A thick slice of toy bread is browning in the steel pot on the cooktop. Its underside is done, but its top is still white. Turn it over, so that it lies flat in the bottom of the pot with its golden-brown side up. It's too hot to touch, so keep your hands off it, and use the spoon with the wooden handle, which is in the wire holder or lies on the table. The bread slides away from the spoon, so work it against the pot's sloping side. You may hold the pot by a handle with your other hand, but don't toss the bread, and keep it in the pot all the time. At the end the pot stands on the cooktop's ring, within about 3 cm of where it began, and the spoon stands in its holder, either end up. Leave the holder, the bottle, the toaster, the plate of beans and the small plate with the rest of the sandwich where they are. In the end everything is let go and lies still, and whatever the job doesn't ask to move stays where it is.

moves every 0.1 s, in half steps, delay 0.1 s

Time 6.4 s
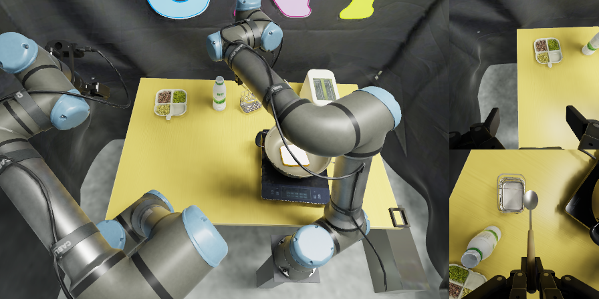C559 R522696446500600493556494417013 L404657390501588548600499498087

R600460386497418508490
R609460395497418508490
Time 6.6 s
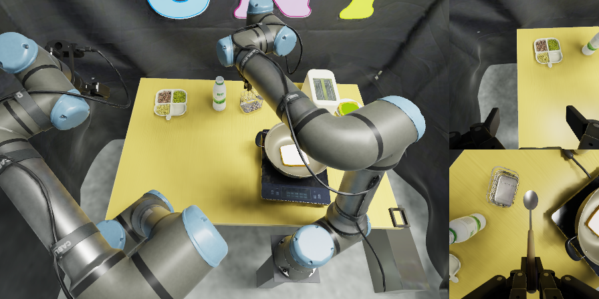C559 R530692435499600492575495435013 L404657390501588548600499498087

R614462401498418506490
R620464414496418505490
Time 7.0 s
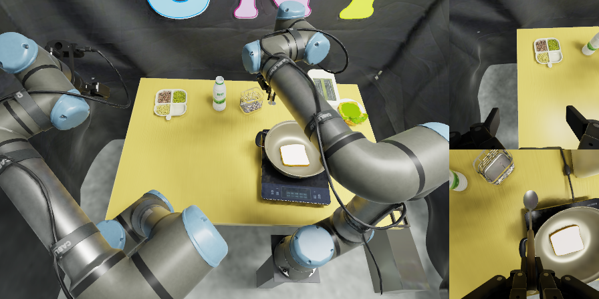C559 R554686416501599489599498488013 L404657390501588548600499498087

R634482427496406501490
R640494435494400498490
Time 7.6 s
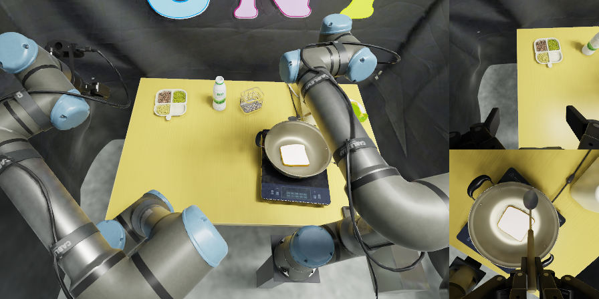C559 R588685401512599490573498569013 L404657390501588548600499498087

R608510475496390492490
R584508482496400494490
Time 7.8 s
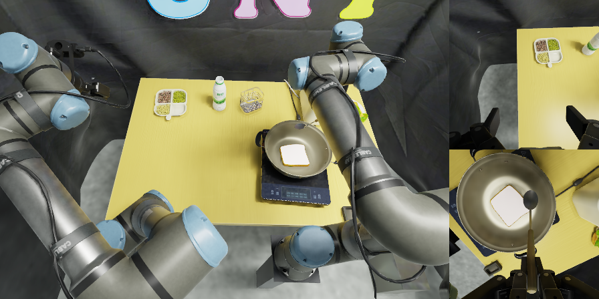C559 R598686399517598493545498589013 L404657390501588548600499498087

R568508487496410494490
R539504492497438497490
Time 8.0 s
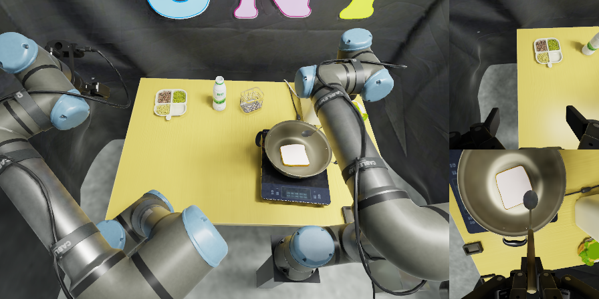C559 R606687397520598498515499599013 L404657390501588548600499498087

R525502494499458497490
R509498497501484498490
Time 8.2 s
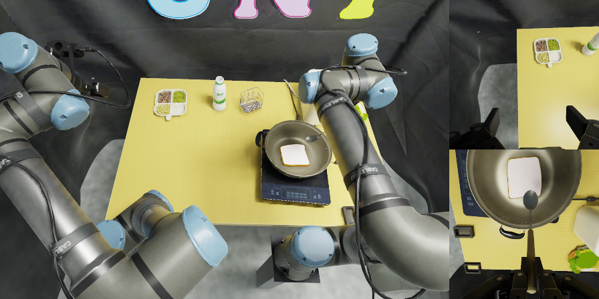C559 R609688396522598501495500600013 L404657390501588548600499498087

R505498497500494500490
hold
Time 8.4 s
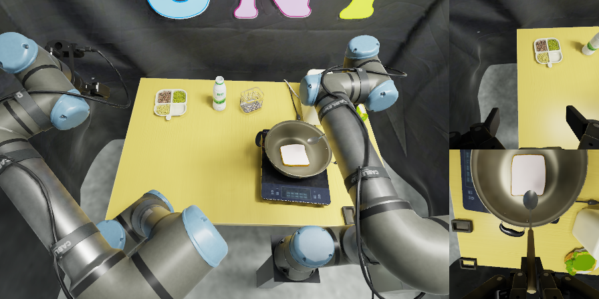C559 R610688396522598502490501600013 L404657390501588548600499498087

hold
hold
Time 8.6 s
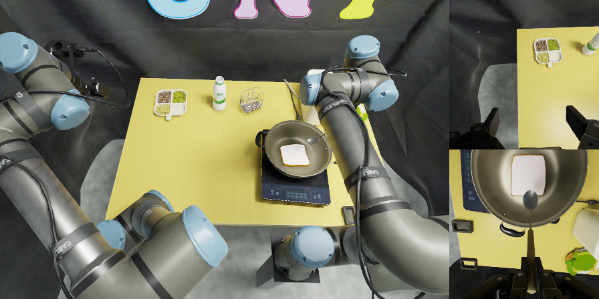C559 R610688396522598501491501600013 L404657390501588548600499498087

hold
R502506501503500499490
R504516499501500496490
R511538499503500492490
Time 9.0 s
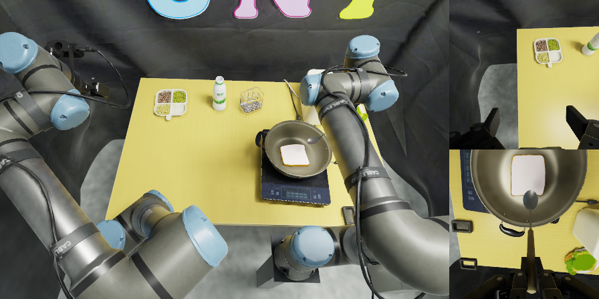C559 R610688396522597502491500600013 L404657390501588548600499498087

R515554499501498490490
R518570498502498488490
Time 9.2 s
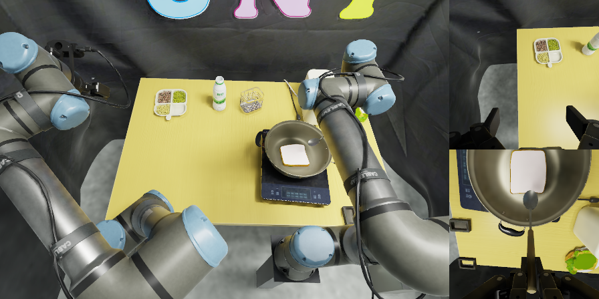C559 R612692396525597502491500600013 L404657390501588548600499498087

R518570498500498487490
R511566498501500492490
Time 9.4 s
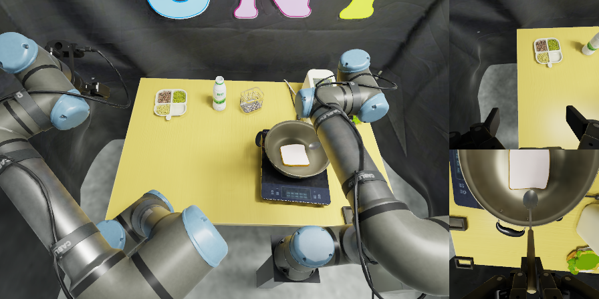C559 R613698396528596503490500599013 L404657390501588548600499498087

R507562498
R503554499498500512490
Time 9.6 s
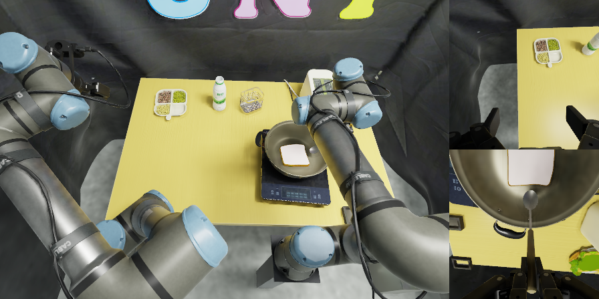C559 R614704395531595503490500599013 L404657390501588548600499498087

R502548501497500522490
R496538501497500535490
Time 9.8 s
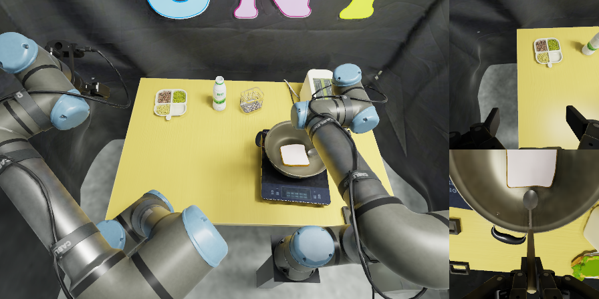C559 R615709395527596503490500599013 L404657390501588548600499498087

R489534501497500535490
R480532497497500535490
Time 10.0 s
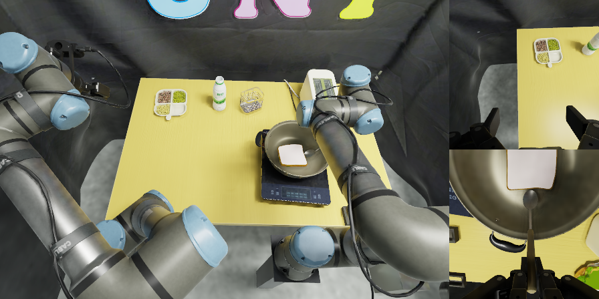C559 R614712395517599502490500599013 L404657390501588548600499498087

R473530497496500530490
R465524497498500525490
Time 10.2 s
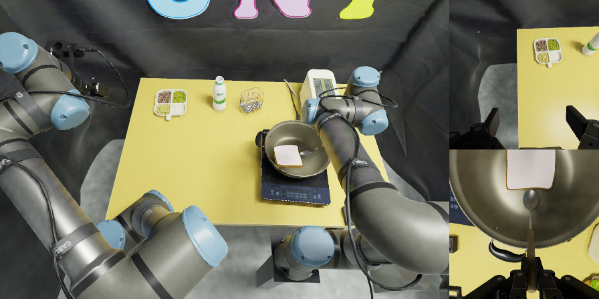C559 R612715395506600500490500599013 L404657390501588548600499498087

R460522495498500518490
R455516495500500513490
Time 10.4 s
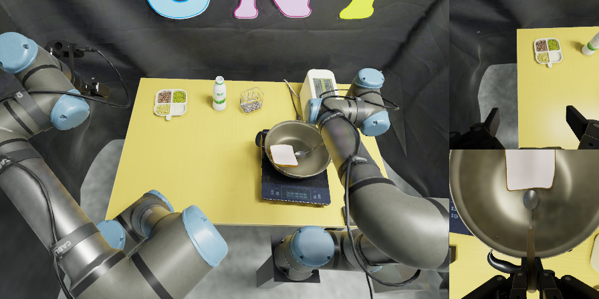C559 R609717395498600500490500599013 L404657390501588548600499498087

R451514494499500510490
R461508495500500506490
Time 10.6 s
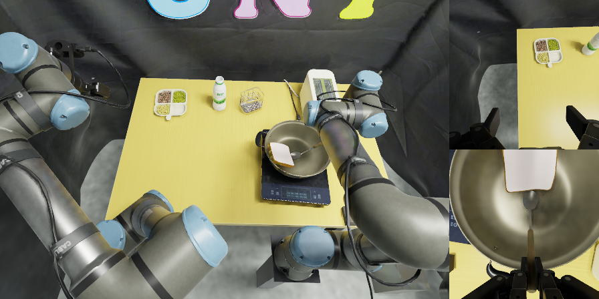C559 R605719394494600499490500599013 L404657390501588548600499498087

R470506496
R486502497
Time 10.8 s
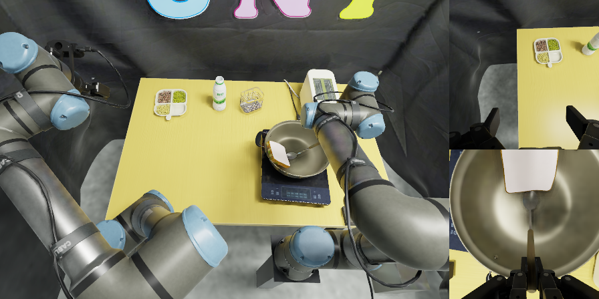C559 R602719394493600499490500599013 L404657390501588548600499498087

R492500499
R500500500
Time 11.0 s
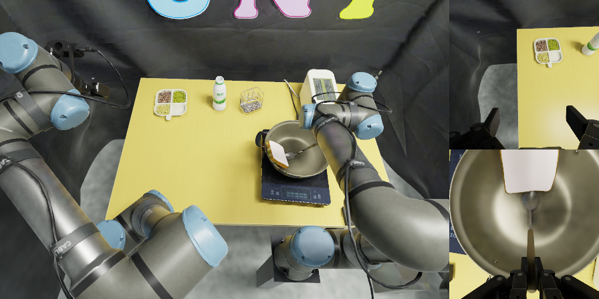C559 R600720394493600499490500599013 L404657390501588548600499498087

hold
R494502500499498502490
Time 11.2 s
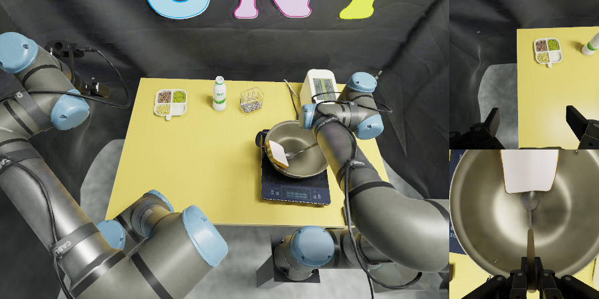C559 R600720394492600499490500599013 L404657390501588548600499498087

R488504498
R475508498498494506490
R468510495498494506490
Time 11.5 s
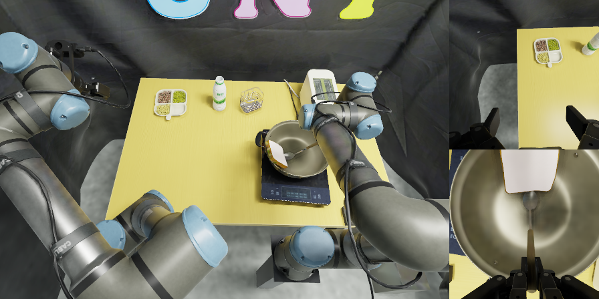C559 R599720394492600499489500599013 L404657390501588548600499498087

R463512496499494508490
R464512494499498508490
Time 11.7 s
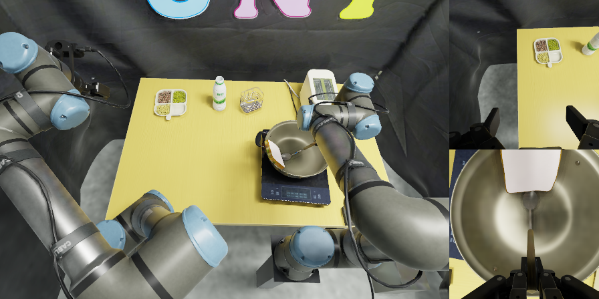C559 R596721393489599498487500599013 L404657390501588548600499498087

R470510496499500510490
R473506497499500510490
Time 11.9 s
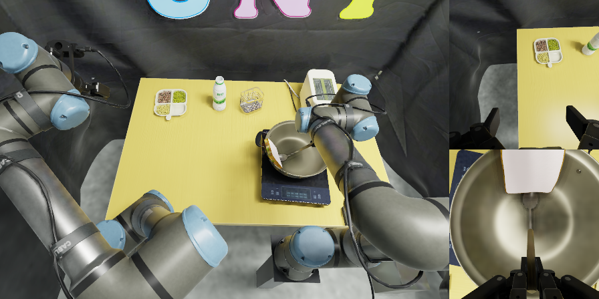C559 R593722393487599498486500599013 L404657390501588548600499498087

R480502497499500508490
R486500497
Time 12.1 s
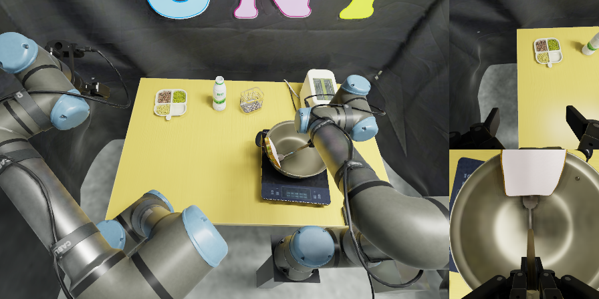C559 R591722393484599498486500599013 L404657390501588548600499498087

R501500498499500504490
R513502500
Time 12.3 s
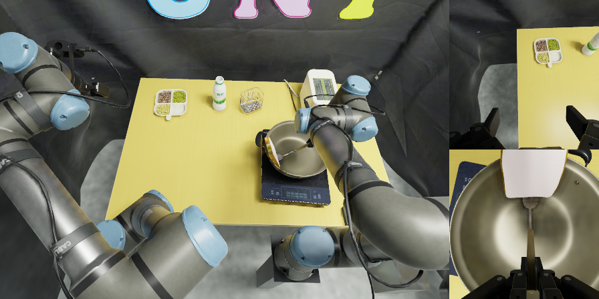C559 R590722393482598498486500599013 L404657390501588548600499498087

R528502503
R534500505
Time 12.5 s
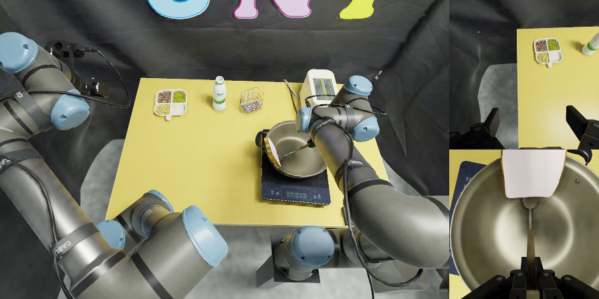C559 R591722393481598497486500599013 L404657390501588548600499498087

R544498507
R546496507
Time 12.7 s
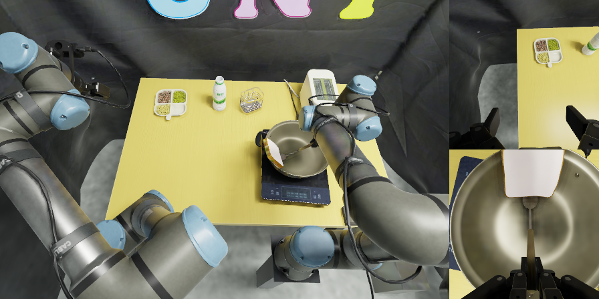C559 R594722393481598497486500599013 L404657390501588548600499498087

R550494508
R548490508501500496490
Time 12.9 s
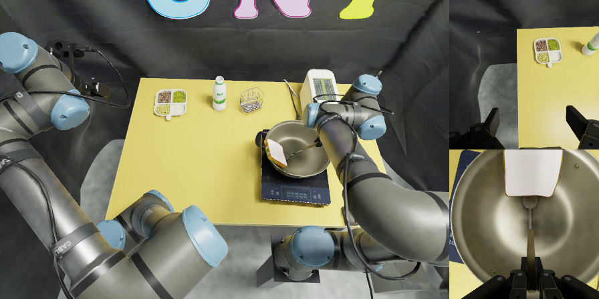C559 R599722394481598497486500599013 L404657390501588548600499498087

R544484507
R539480505500500494490
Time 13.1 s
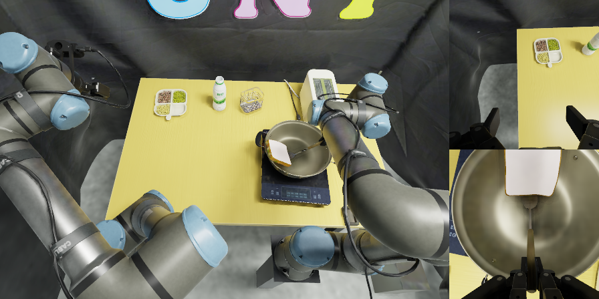C559 R603721394482598498486500599013 L404657390501588548600499498087

R528472503500500494490
R520468503501500492490
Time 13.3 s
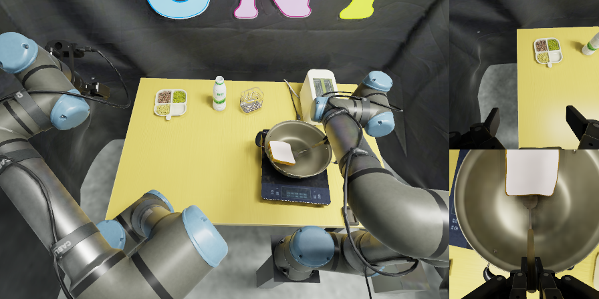C559 R606719395484599498486500599013 L404657390501588548600499498087

R506462500501500490490
R496460501502500488490
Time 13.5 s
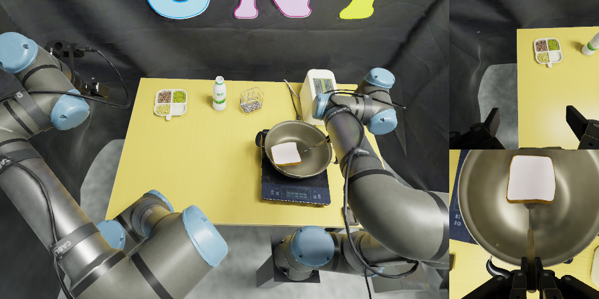C559 R608716395486599498486500599013 L404657390501588548600499498087

R485458499502500488490
R484458499502500488490
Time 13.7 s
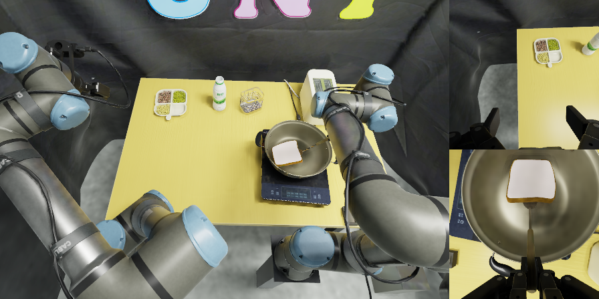C559 R607712395490600498486500599013 L404657390501588548600499498087

R476456496502500488490
R472456497503500486490
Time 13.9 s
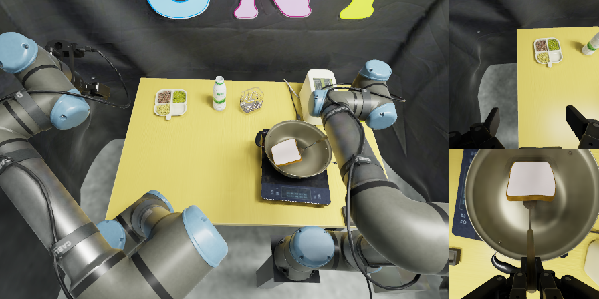C559 R605708395495600499486501599013 L404657390501588548600499498087

R463456496503500486490
R460458495503500486490
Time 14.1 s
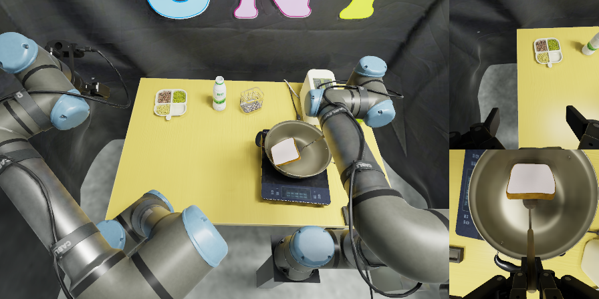C559 R603705394498600499486500599013 L404657390501588548600499498087

R453462495503500486490
R451464494503500486490
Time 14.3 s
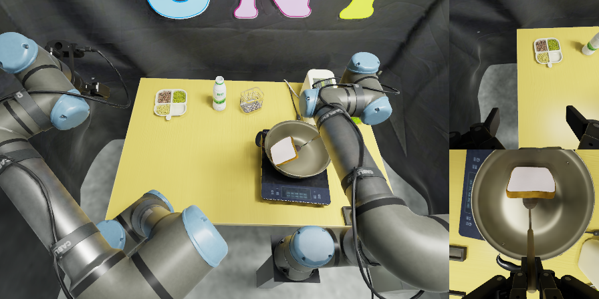C559 R599701394503600500486500599013 L404657390501588548600499498087

R447470495502500488490
R444472492502500488490
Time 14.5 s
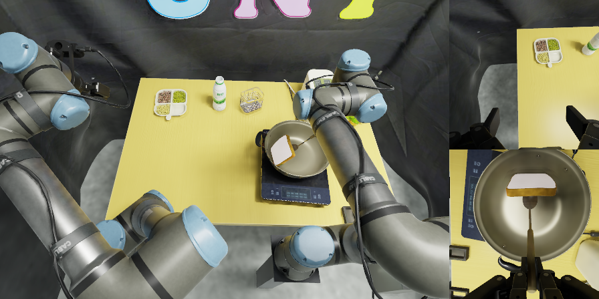C559 R595698393507600501486500599013 L404657390501588548600499498087

R444478492501500490490
R444480492501500490490
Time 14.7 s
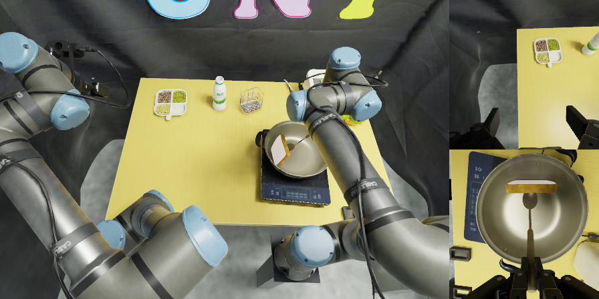C559 R590696392511599501486500599013 L404657390501588548600499498087

R461468495501500490490
R477456499502500488490
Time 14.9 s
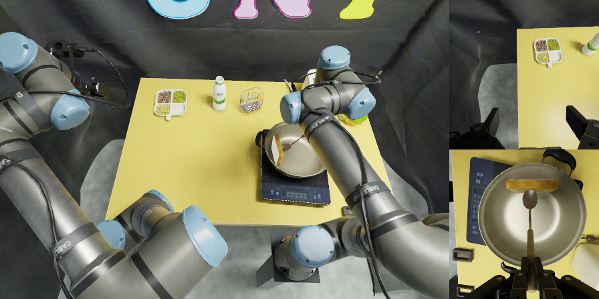C559 R585694392514599501486501599013 L404657390501588548600499498087

R497454501503500491490
R502464501503500492490
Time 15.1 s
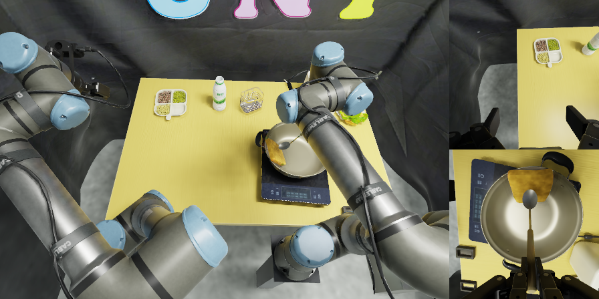C559 R583690392517598502486500599013 L404657390501588548600499498087

R504480499
R500492500
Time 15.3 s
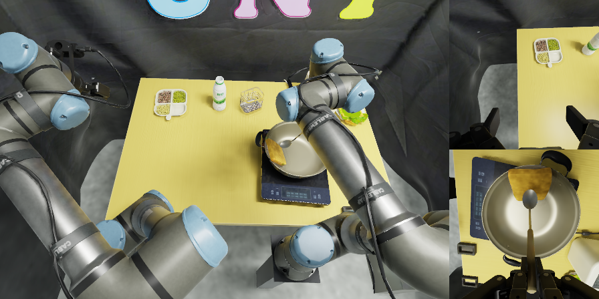C559 R584687392519598503486500599013 L404657390501588548600499498087

hold
hold
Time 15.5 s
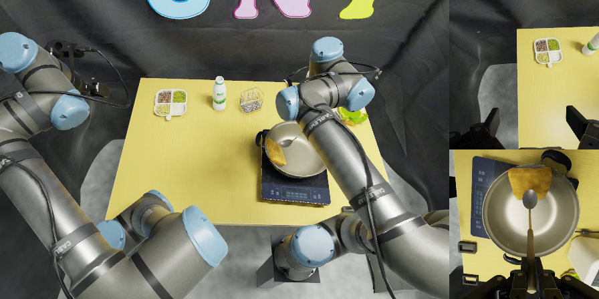C559 R584686392520598503486500599013 L404657390501588548600499498087

R492500499
R484500499
R466502495
R454504493
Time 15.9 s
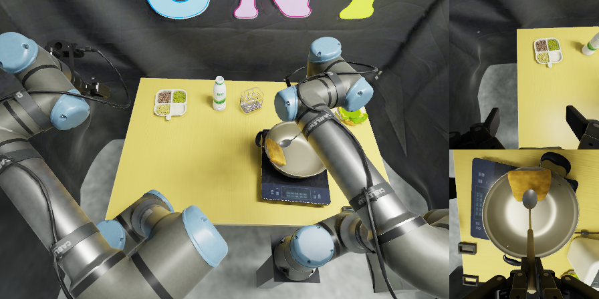C559 R582687392520598503486500599013 L404657390501588548600499498087

R451510494
R460516495501500498490
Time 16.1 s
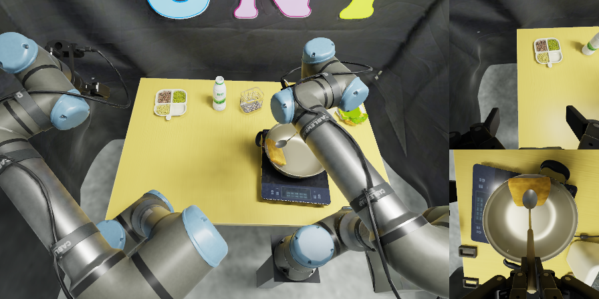C559 R578687391520598503486500599013 L404657390501588548600499498087

R474526495499500496490
R484530497
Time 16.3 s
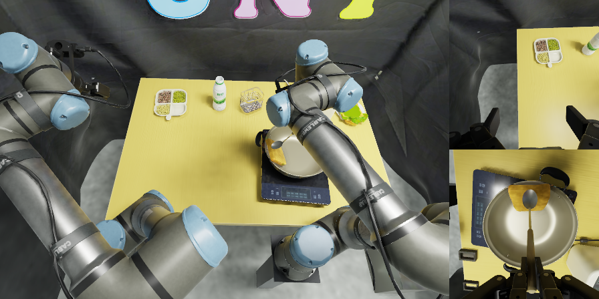C559 R574688390520598503486500599013 L404657390501588548600499498087

R494532500
R497530501501500498490
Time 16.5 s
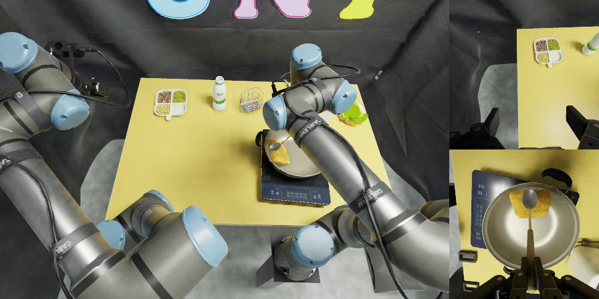C559 R573691390522598503486500599013 L404657390501588548600499498087

R502530501
R504530501501498496490
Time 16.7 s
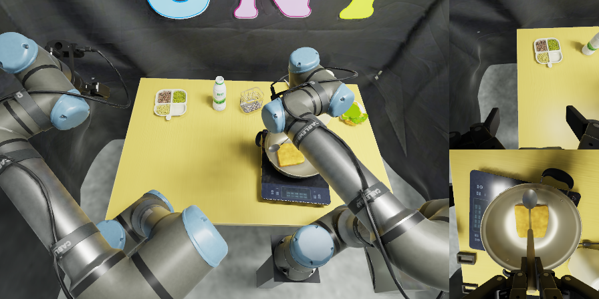C559 R573694390522598503486500599013 L404657390501588548600499498087

R510528501
R516526503
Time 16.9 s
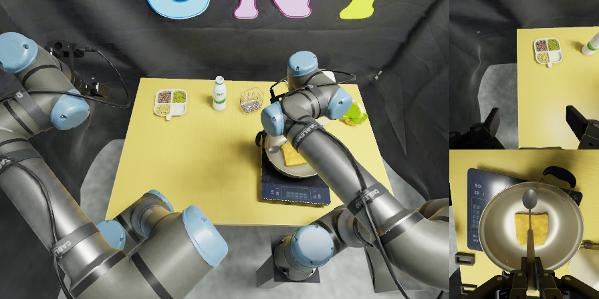C559 R573696390523597503486500599013 L404657390501588548600499498087

R524518504
R528512503
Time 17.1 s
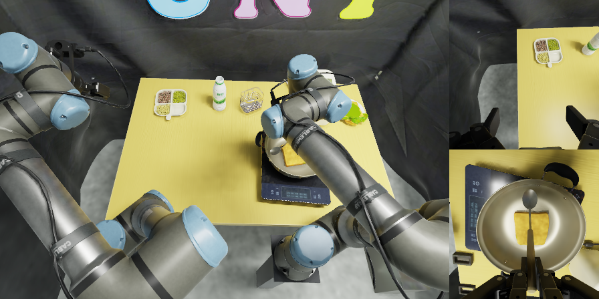C559 R575699391523597504485500599013 L404657390501588548600499498087

R532486505
R535464503499500502490
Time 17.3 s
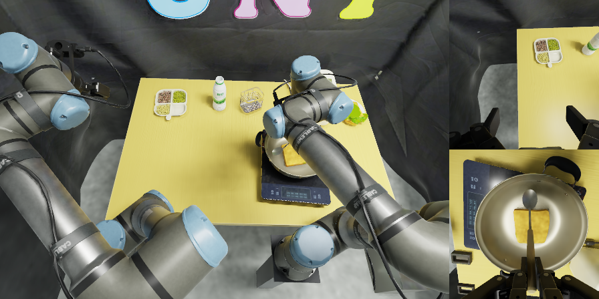C559 R577699391523597504485500599013 L404657390501588548600499498087

R536444506499502504490
R535440503498502506490
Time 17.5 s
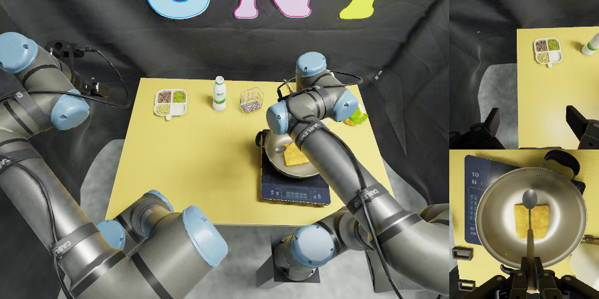C559 R581696391523597503485500599013 L404657390501588548600499498087

R526454505
R518468502
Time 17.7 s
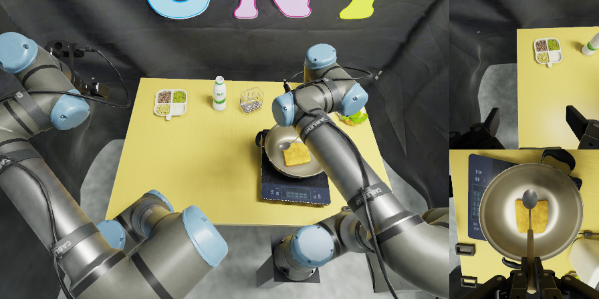C559 R584690392521598503486500599013 L404657390501588548600499498087

R508488503
R504494501
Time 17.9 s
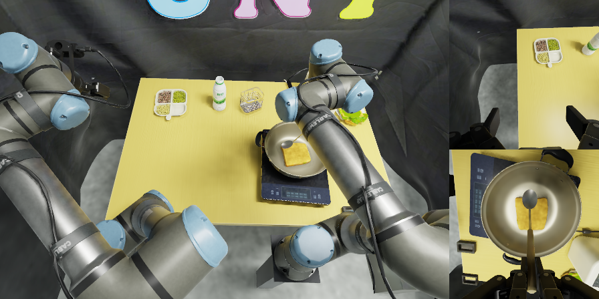C559 R585688392521598503486500599013 L404657390501588548600499498087

hold
hold
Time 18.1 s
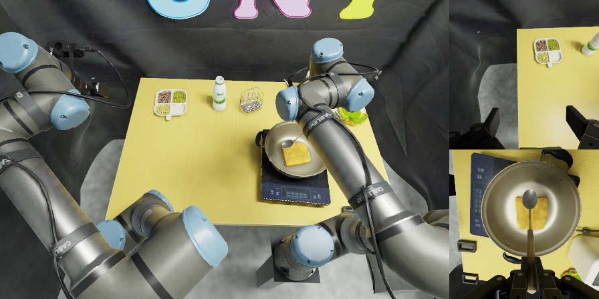C559 R585688392521598502486500599013 L404657390501588548600499498087

hold
R497498503500510500490
R494496504500522500490
R480490510500554500490
